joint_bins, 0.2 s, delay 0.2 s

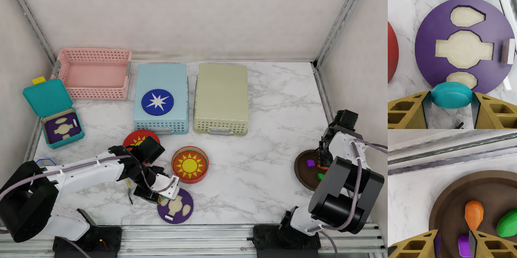R joints -27 82 47 -35 10 68, 250 -477 73, 20 -32 -92, -96 11 -25, 27. L joints -44 80 40 -37 21 64, 134 82 53, -11 -41 -91, -93 36 -5, 36. Camera -170 -2 969, 51 -2 -86, -1 -100 1

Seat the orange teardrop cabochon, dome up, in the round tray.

127 128 128 128 127 128 74 128 128 128 128 128 128 0
